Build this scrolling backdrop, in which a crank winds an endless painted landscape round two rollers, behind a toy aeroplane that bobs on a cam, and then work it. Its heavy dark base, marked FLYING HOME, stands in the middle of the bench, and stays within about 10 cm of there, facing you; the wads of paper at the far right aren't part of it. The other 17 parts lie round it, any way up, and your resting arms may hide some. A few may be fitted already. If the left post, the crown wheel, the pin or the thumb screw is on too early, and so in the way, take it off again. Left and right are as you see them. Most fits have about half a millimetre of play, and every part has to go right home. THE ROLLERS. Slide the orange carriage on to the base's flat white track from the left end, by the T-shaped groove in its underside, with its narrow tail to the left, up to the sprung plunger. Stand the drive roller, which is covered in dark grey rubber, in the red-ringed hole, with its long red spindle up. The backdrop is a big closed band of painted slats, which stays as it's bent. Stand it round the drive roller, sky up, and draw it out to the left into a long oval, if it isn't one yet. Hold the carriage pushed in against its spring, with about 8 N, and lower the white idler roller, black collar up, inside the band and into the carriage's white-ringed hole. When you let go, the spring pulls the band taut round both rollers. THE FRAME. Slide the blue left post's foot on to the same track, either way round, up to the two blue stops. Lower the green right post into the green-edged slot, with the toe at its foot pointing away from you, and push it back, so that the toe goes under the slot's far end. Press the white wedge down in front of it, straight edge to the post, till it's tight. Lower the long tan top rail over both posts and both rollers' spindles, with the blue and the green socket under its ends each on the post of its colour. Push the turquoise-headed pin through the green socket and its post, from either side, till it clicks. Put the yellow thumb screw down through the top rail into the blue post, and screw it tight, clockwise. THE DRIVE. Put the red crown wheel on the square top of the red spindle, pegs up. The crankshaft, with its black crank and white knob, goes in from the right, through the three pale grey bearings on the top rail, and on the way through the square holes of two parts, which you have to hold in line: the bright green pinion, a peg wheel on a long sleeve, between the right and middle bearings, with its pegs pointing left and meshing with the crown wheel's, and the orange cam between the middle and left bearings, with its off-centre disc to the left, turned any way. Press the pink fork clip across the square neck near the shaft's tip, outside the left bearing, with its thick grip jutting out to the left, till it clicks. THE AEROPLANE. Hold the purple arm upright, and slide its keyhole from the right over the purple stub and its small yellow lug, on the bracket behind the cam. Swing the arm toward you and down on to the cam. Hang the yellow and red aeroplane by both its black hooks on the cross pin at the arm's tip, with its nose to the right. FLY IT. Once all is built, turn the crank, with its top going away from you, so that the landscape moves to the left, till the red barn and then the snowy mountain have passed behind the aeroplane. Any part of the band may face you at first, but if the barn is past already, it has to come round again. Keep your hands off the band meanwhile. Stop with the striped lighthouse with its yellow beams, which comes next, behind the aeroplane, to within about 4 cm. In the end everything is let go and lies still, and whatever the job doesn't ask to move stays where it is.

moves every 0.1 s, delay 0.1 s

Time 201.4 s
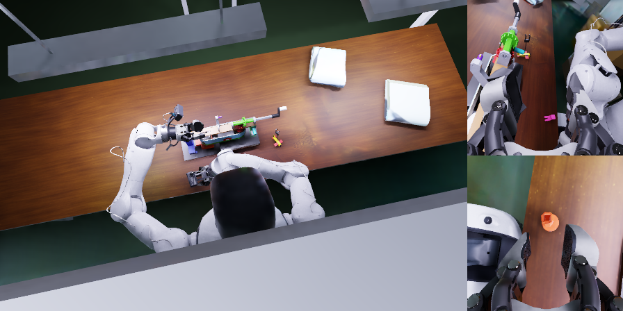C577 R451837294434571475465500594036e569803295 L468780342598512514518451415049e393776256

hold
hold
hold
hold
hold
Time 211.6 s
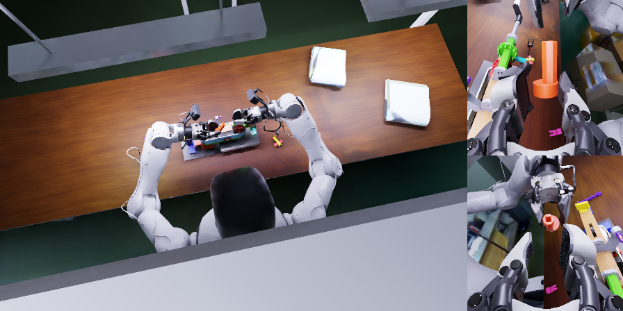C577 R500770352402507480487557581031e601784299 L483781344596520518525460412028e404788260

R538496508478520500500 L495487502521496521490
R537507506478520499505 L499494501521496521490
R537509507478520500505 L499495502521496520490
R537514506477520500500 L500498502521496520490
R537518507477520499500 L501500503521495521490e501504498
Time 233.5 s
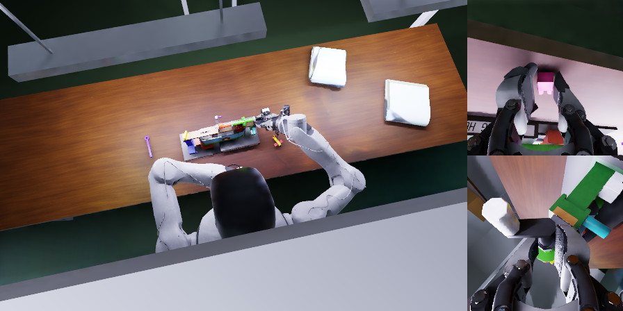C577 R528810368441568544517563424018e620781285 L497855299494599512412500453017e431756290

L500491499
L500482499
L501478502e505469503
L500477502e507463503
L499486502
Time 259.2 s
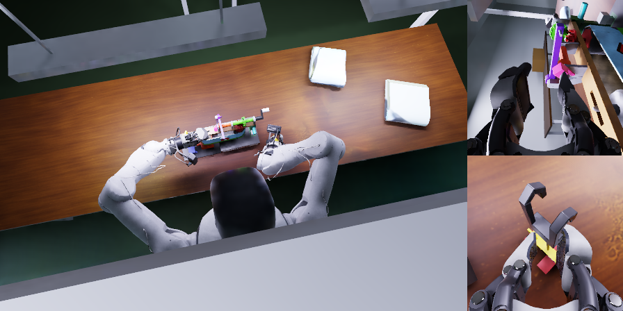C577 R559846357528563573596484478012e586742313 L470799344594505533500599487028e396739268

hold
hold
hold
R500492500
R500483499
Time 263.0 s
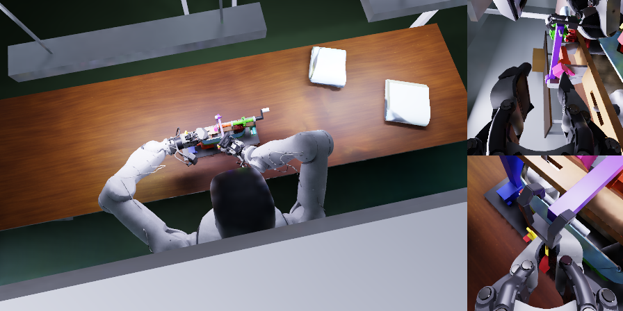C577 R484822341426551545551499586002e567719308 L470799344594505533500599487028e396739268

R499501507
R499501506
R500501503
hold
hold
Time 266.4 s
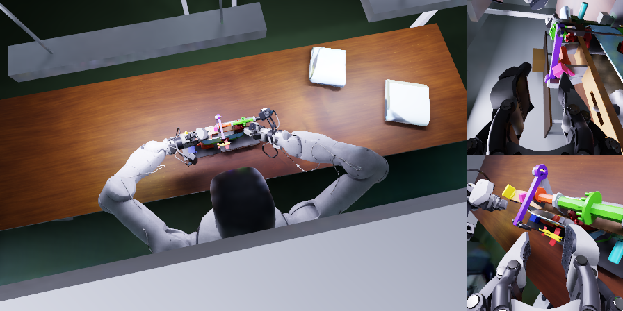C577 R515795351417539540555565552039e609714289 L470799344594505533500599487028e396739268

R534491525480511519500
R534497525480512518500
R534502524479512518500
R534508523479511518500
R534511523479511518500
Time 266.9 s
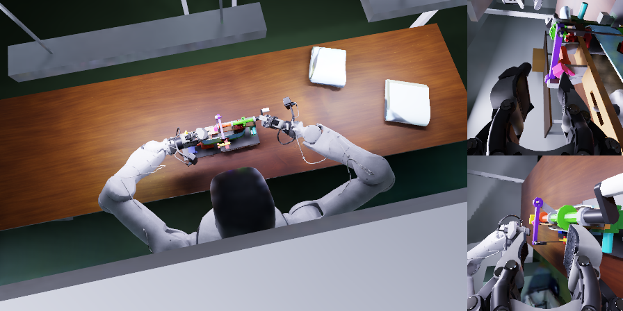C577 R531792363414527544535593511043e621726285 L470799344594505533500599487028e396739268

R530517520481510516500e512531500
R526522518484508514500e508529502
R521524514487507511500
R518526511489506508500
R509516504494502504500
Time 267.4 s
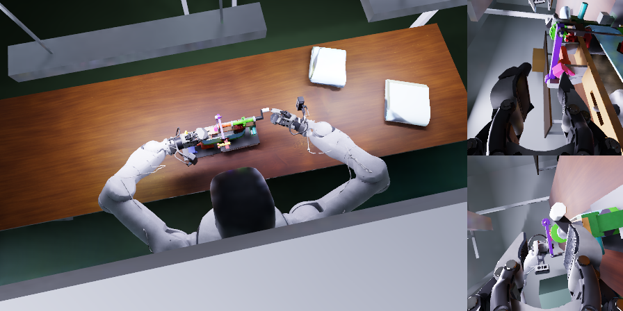C577 R544801373415518550508597479043e625738286 L470799344594505533500599487028e396739268

R503507500
hold
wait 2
R490501506
R481503511
R476505513
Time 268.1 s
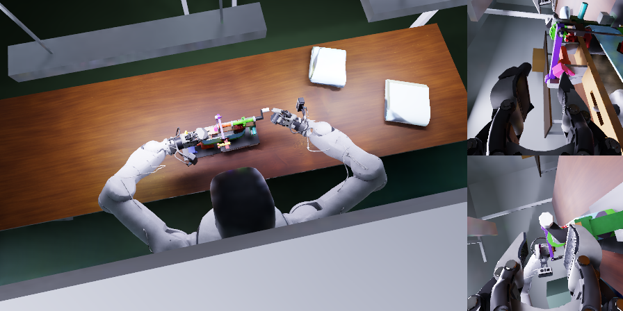C577 R543804375416518551506597476043e623740289 L470799344594505533500599487028e396739268

R476506512
R485504507500500500464
R494502501500500500464
R501501501500500500478
R501500501500500500491
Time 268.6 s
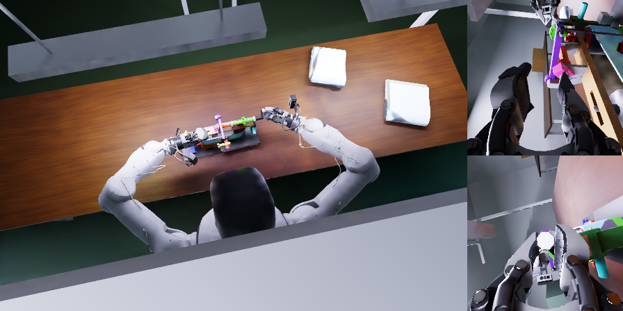C577 R536805379415518550506597476017e617740295 L470799344594505533500599487028e396739268

R501500501500500500491
R500500500500500500491
R502500501
R503500501
R505500501
R506501501
R503503503
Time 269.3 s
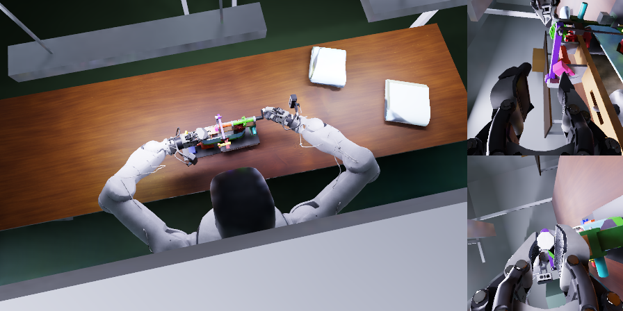C577 R536805379415518550506597476017e617741295 L470799344594505533500599487028e396739268

R501505504
R501507505
R501509505
R502513503e499510503
R502516502e499512503
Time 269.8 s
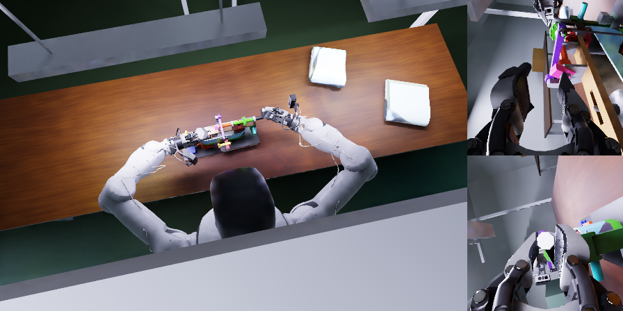C577 R536807380415518549506597476017e616742297 L470799344594505533500599487028e396739268

R503516499
R503516496
R504515494
R504515491
R505513488
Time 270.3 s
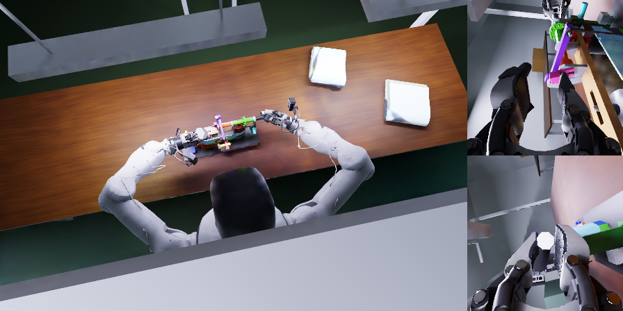C577 R537814379415517550506597477017e616746298 L470799344594505533500599487028e396739268

R506511486
R506507485
R506504485
R506499485
R506497486e515500484
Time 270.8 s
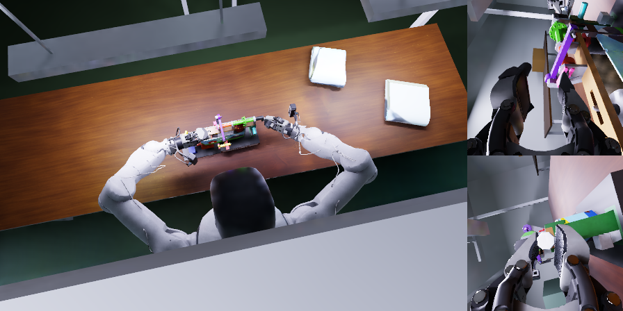C577 R538817371415518550506597476017e619747295 L470799344594505533500599487028e396739268

R505493487e515500483
R505490489
R505488492
R504487494
R503485496
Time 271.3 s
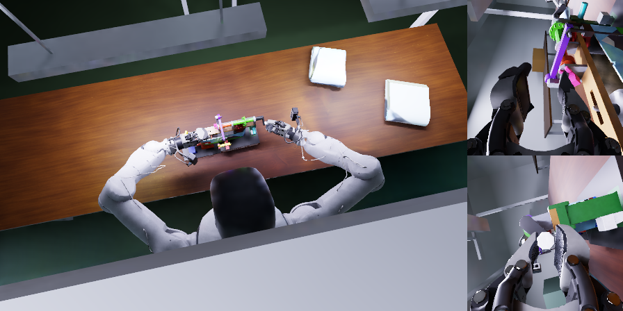C577 R540813365415518549507597476017e624745288 L470799344594505533500599487028e396739268

R503484499
R502483502
R501484505
R501485508
R500486510e502501497
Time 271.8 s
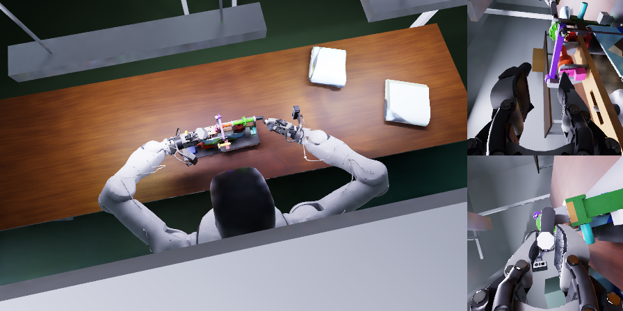C577 R540806365415519549507597475017e627744284 L470799344594505533500599487028e396739268

R499487513e500501500
R499489515
R499494515
R498496517
R498500517
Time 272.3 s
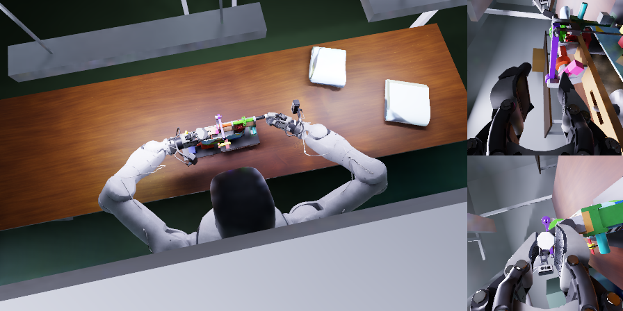C577 R538802370415518549506597476017e626743285 L470799344594505533500599487028e396739268

R499502517
R499506515
R499508514
R500511512
R500514510
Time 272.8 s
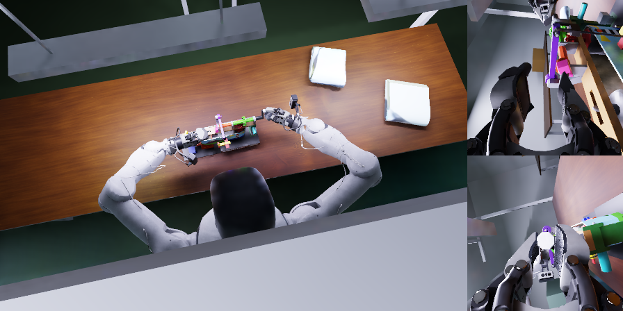C577 R537803377415518549506597476017e621743292 L470799344594505533500599487028e396739268

R501516507
R501517505
R502517502
R503517499e500511501
R503517495e502511499
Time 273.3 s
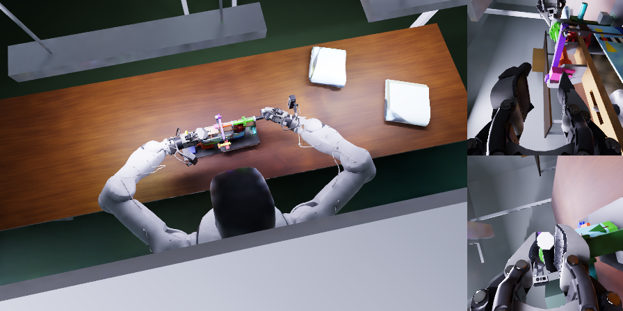C577 R536810380415517550506597476017e617746296 L470799344594505533500599487028e396739268

R504516493
R505514490
R505512488
R506510485
R506507485
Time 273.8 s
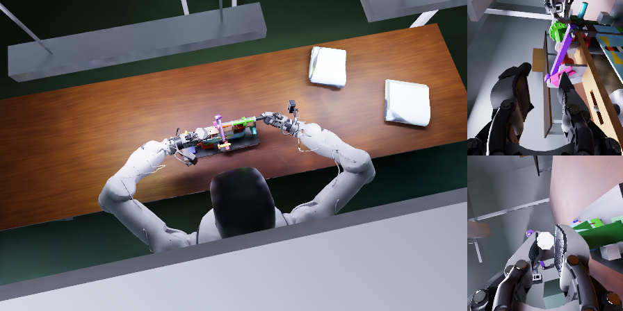C577 R537816376415518550506597476017e619749295 L470799344594505533500599487028e396739268

R506503485
R506500486
R506496486
R505493487
R505491489
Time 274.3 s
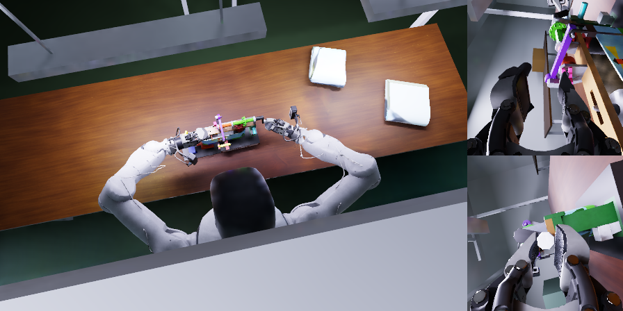C577 R539816368415518550506597476017e623749290 L470799344594505533500599487028e396739268

R505489491e514502481
R504486494e513502481
R504484496
R503484500
R502484502
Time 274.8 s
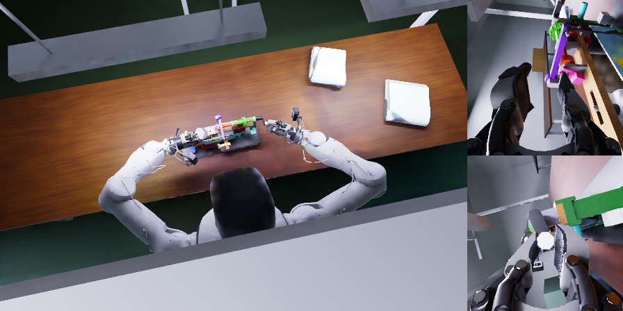C577 R540810364415518549507597476017e628749283 L470799344594505533500599487028e396739268

R501485505
R501485508
R500486511
R499486513
R499490515
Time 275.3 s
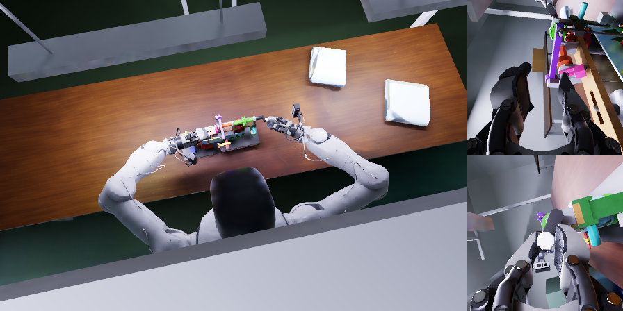C577 R539804367415518549507597475017e629747281 L470799344594505533500599487028e396739268

R499493516
R500496511
R500499510
R500500511
R500500511
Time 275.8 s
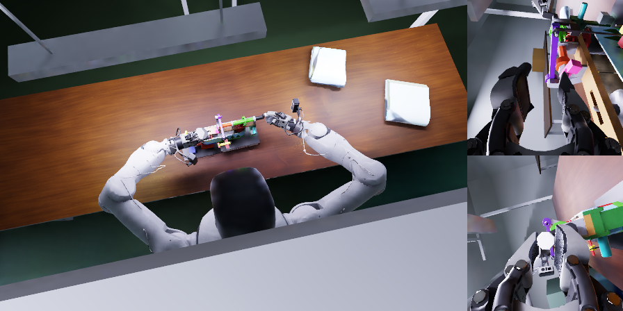C577 R538802372415518549506597476017e627746285 L470799344594505533500599487028e396739268

R501500507
R501502507e499504502
R501503508e498505503
R501503507
R501503506
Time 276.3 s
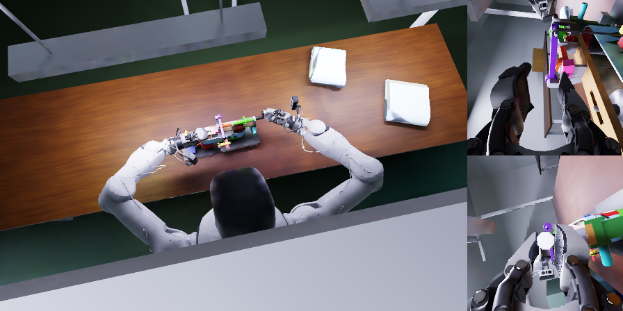C577 R537802375415518549506597476017e625747288 L470799344594505533500599487028e396739268

R501504506
R501503504
R502502502
R502501501
R502501501
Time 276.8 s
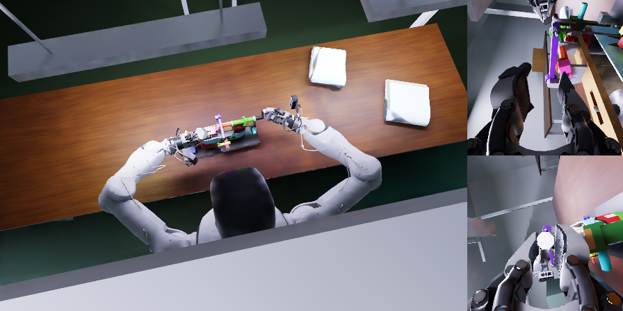C577 R537803377415518550506597476017e624747289 L470799344594505533500599487028e396739268

R502501501
R502501501
R502501501
R502500501
R502500501
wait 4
R500502503
R500503504
R499505506
R499507507
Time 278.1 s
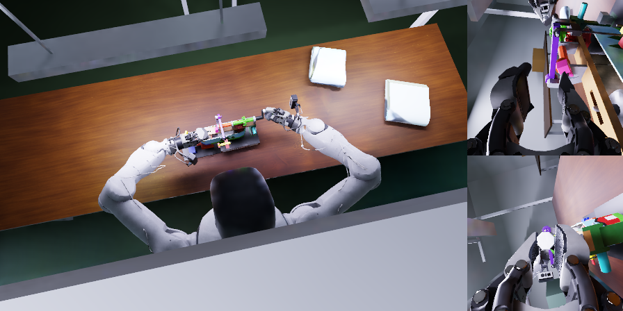C577 R537804378415518550506597476017e623747290 L470799344594505533500599487028e396739268

R499511507
R499514506
R500516504
R500516501
R501516498
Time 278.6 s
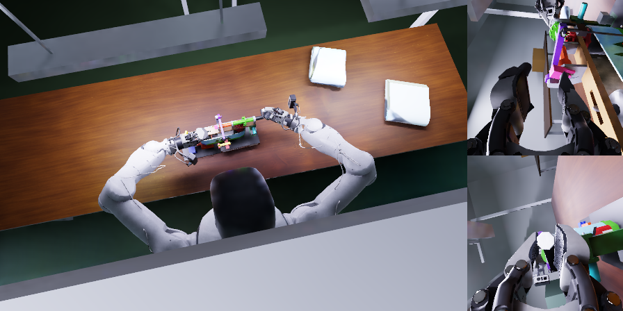C577 R536809380415517550506597476017e620749294 L470799344594505533500599487028e396739268

R502516495
R502515492
R503514490
R504513487
R504510485e509506490
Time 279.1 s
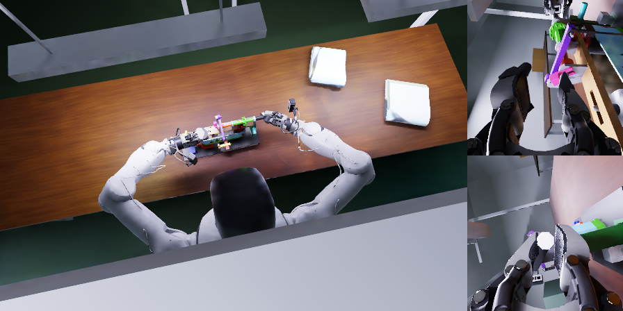C577 R537815378415517550506597477017e619751295 L470799344594505533500599487028e396739268

R504505484e511505488
R504502485
R504498486
R504496485
R504493487
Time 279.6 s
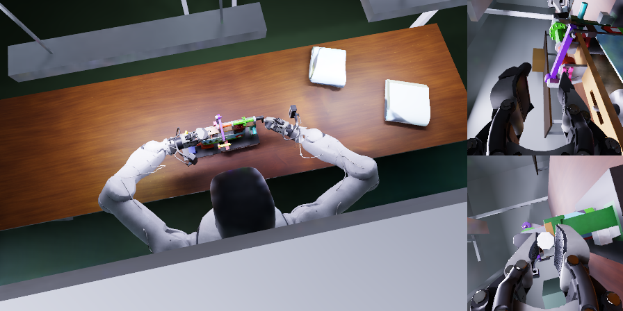C577 R539817370415518550507597476017e624752289 L470799344594505533500599487028e396739268

R503490488
R503488491
R502486493
R501485496
R501484498
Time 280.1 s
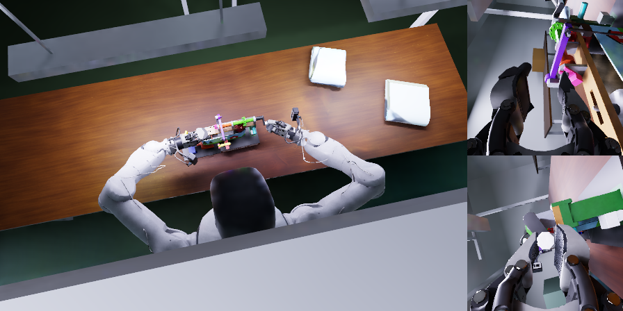C577 R540812365415518549507597476017e629751282 L470799344594505533500599487028e396739268

R500483501
R500483504
R499483507
R498484510
R498486513
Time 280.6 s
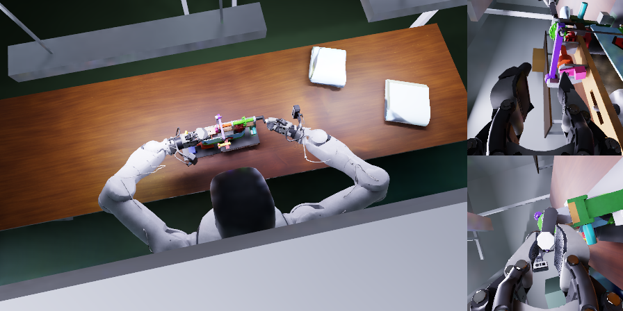C577 R540805366415519549507597475017e630750280 L470799344594505533500599487028e396739268

R497488515e497501505
R497491516e496501508
R497496515
R497499516
R497502516
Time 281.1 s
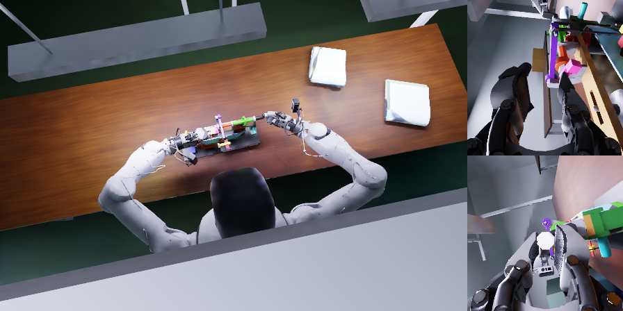C577 R538802372415518549506597475017e628750283 L470799344594505533500599487028e396739268

R497505515
R497508514
R498511512
R498513510
R499514506
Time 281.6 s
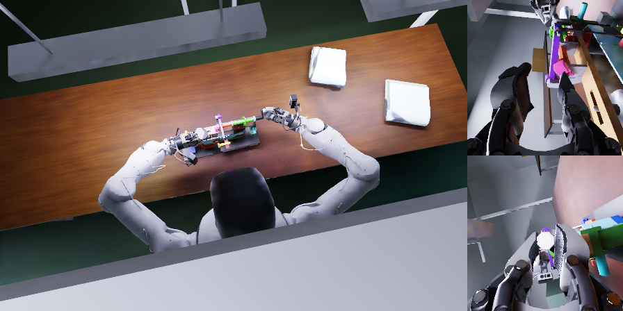C577 R536805379415518550506597476017e623750290 L470799344594505533500599487028e396739268

R500515504
R500516501
R501517498
R502516495
R502516493
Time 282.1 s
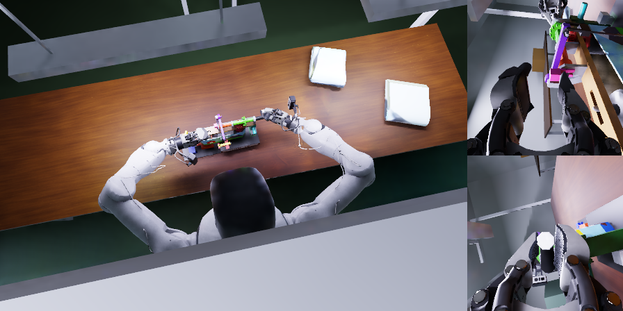C577 R536812380415517550506597477017e621753293 L470799344594505533500599487028e396739268

R503514490e505508495
R503513487e507507492
R504508486
R504505485
R504501485
